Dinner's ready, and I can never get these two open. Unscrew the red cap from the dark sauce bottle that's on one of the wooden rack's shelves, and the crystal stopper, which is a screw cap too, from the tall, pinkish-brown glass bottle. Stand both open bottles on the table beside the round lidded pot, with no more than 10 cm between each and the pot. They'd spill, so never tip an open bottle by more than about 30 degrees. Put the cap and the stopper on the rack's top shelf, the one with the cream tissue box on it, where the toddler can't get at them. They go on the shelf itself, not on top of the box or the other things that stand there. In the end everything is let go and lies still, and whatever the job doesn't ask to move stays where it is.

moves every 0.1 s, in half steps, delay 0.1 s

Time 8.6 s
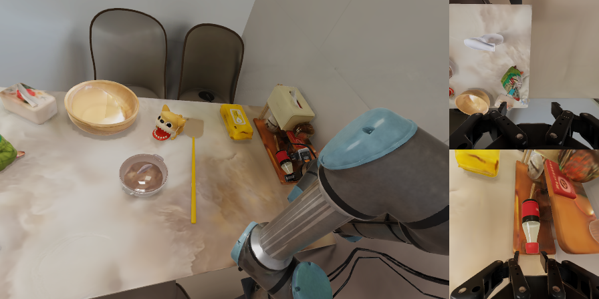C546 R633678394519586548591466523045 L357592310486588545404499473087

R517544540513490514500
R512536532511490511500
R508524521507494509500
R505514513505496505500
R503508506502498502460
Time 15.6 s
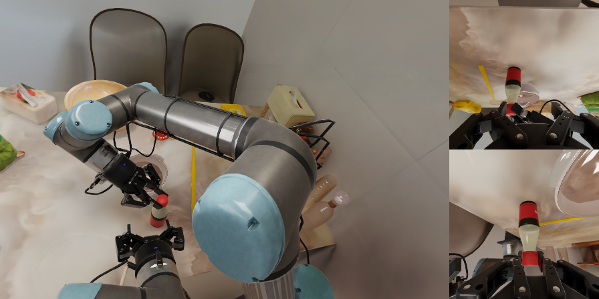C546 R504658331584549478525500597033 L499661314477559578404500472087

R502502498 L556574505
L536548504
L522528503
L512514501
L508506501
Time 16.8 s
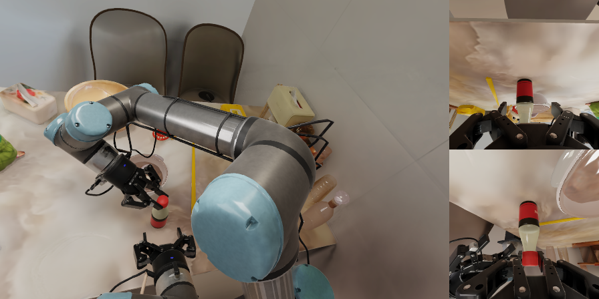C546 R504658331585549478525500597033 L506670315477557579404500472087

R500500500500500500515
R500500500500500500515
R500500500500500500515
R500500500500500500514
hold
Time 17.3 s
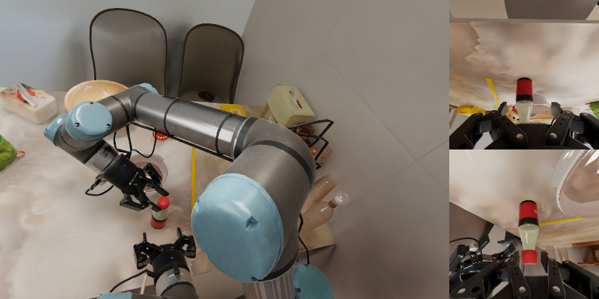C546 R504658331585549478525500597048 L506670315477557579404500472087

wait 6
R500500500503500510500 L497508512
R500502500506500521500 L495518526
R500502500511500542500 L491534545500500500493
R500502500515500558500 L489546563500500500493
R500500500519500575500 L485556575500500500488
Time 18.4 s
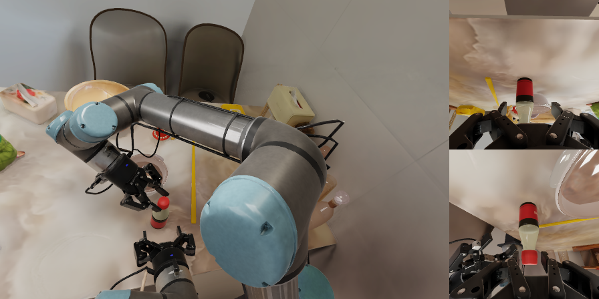C546 R504659331579558479525500597048 L506672318478557579404500473087

R498500500524500587500 L484562583500500500488
R498498500522500587500 L482560582500500502489
R498498500523500581500 L482558581500500502492
R498498500517500564500 L486548565500500502494
R498498500514500550500 L488538553500500500495
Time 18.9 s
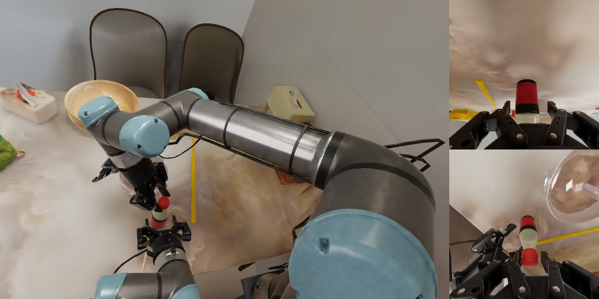C546 R504659331547587487525500597048 L504681330477557579404500473073

R500498500508500533500 L494526536
R500498500506500519500 L495516522
R500498500503500510460 L499508512502500500460
R500500500502500504460 L499504506502500500460
R500500500502500502460 L500502504502500500460
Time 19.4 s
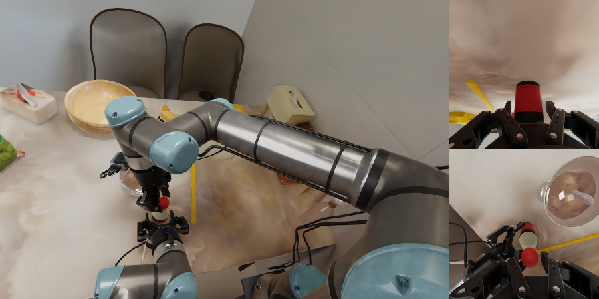C546 R504659331535593491525500597048 L503684334478557579404500473071

hold
R500500500500500502463 L500502502500500500460
R502500500500500500467 L498502502500500500460
R500500500500500500467 L498502502500500500460
R500500500500500500467 L498502500498500500460
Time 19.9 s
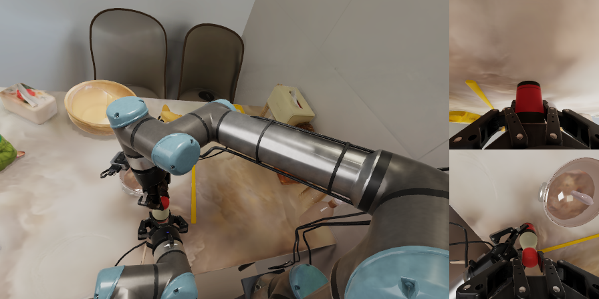C546 R504659331534593491525500597033 L503684334478557579404500473052

hold
hold
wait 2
R500500500500482500490
R500500500500464500490
R500498502500432500490
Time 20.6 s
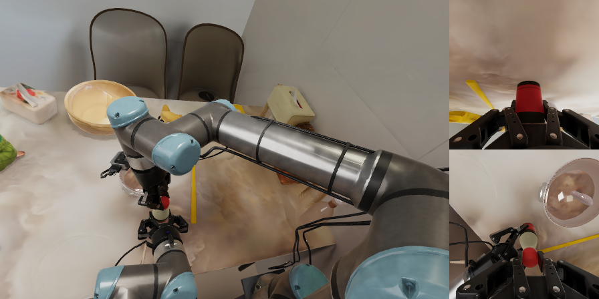C546 R504659331534594492522500597033 L503684334478557579404501473052

R500498504500404498490
R500498504500382498490
R499498506500370498490
R499496506500362498490
R499496506500360498490
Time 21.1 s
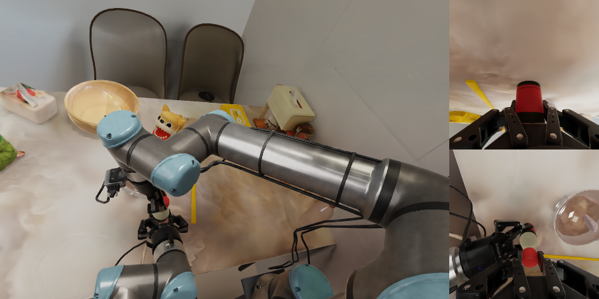C546 R504659331533594511468500595033 L503684335478557579404501473052

R497494508502358498490
R497494508502358498490
R495492505502358500490
R495490505502358500490
R494488503502358500490
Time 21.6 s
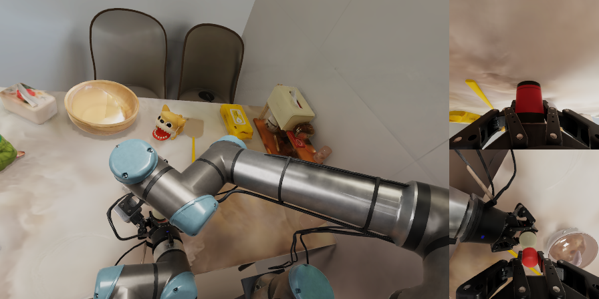C546 R503658332517594530412500548033 L503684335478557579404501473052

R494486503502358500490
R494488503502374500490
R494488501502390500490
R494480501502424500490
R494468501502452500490
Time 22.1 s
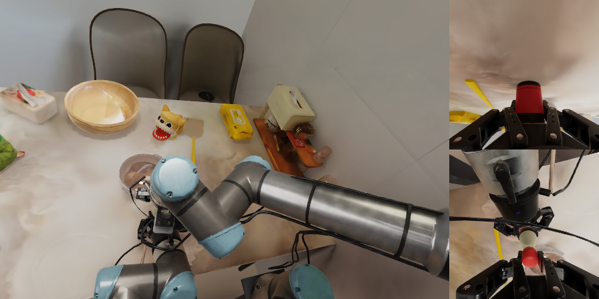C546 R503656332495594534401500484033 L503684335478557579404501473052

R496454502502474502490
R496442500502488502490
R496450500500494502490
R498464500
R498478502
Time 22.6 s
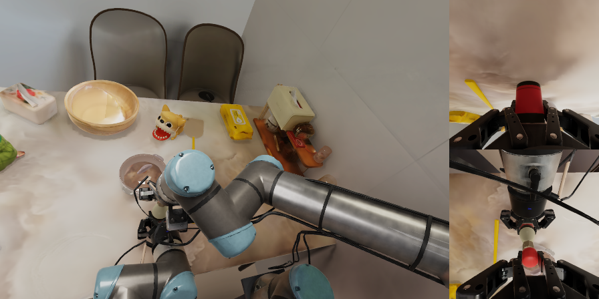C546 R503650332490593534404500473033 L503684335478557579404501473052

R498488502
R498492502
R498496502
hold
hold
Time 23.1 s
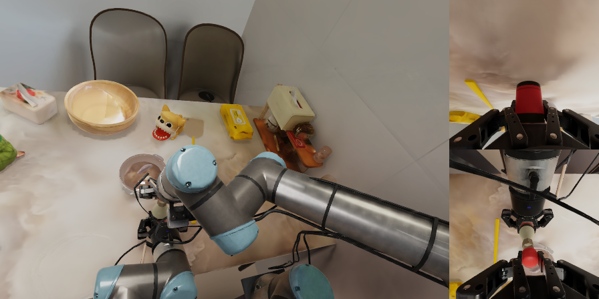C546 R502648332490594534404500473033 L503684335478557579404501473052

hold
hold
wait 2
R521500513500510500490 L500502496500500502536
R544498523500520500490 L500502496500500502536
R579496546500538500490 L500502496500500502536
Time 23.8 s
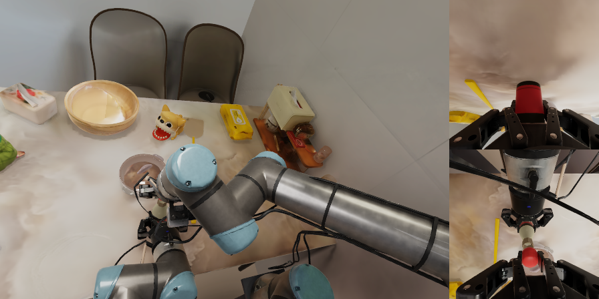C546 R503648333491594534403499475033 L503684335478557579404500473052

R610494561500552498490 L500502496500500500536
R643492581500568498490 L502500496500500500533
R670490597500580498490 L502498496500500500518
R687488607500588500490 L506486483
R698488612500594500490 L510476469
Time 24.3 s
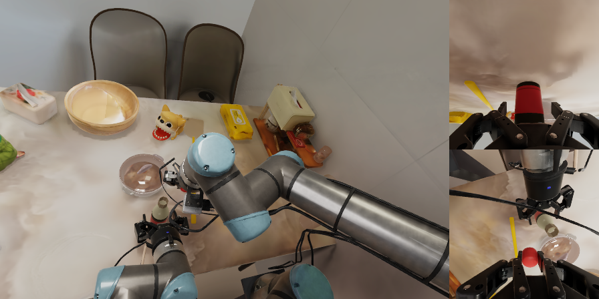C546 R522647344502594535400500507033 L503684334477557579404500473087

R704488615500596500490 L517456442
R708488615500598500490 L523440420
R708486613500598500490 L499420409
R708486613500598500490 L473404406
R708484615502598498490 L418406424
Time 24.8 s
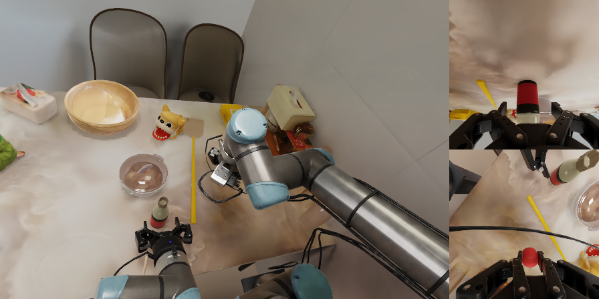C546 R552645362519594530416500554033 L505676324477557579404500473087

R708486615500598498490 L370414440
R708486615500598498490 L339426449
R708486615500600500490 L322436453
R708486615500600500490 L332446460
R708486615500600500490 L345454466
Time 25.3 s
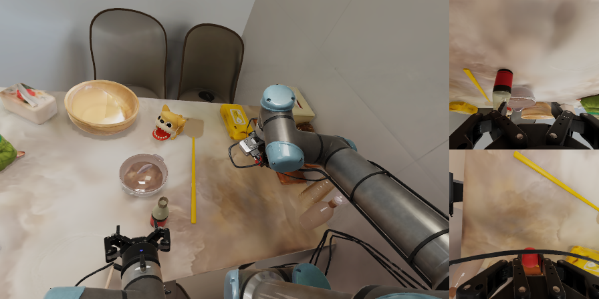C546 R583643380532593516454500589033 L484664315477557579404500473087

R708486615500598500490 L374464475
R708488615500598500490 L399472482
R708488615500598500490 L433482490
R706488615500598500490 L458490495
R701494610500598500490 L476494497
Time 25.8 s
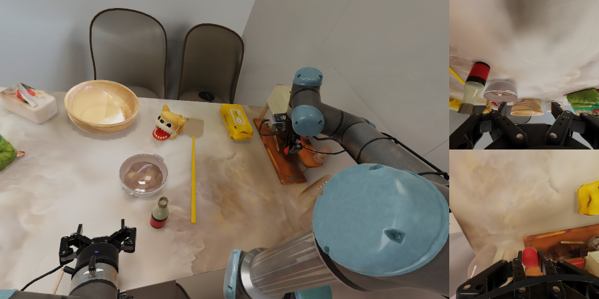C546 R614641398535594499503500600033 L468659312477557579404500473087

R697500606500598500490 L488498499
R660532577500574498490 L494500499
R625562551500552498490
R581574528500530498490
R551576512500516500490
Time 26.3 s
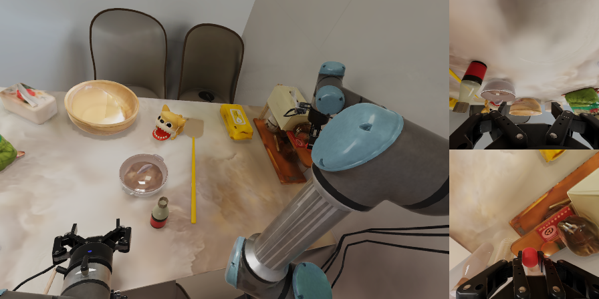C546 R638645410532593485542500591033 L467659312477557579404500473087

R530564504500508500490
R514556500
R506538499500502500514
R502524498500500500512
R500514498500500500512
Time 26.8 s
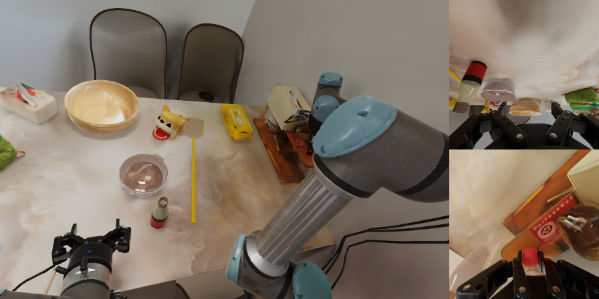C546 R642653411532593484545500589033 L467659312478557579404500473087

R500508498500500500512
R500504498498500500512
hold
hold
hold
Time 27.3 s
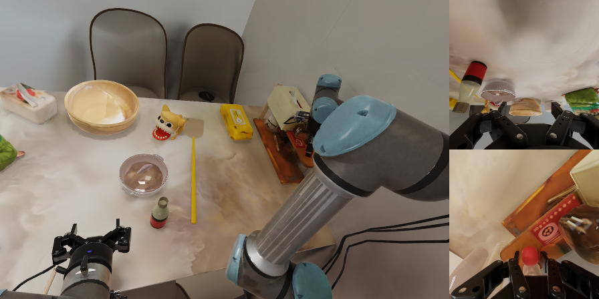C546 R642654411532593484545500589045 L467659312477557579404500473087

hold
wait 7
R498480502
R496460502
R490426497
R483394492
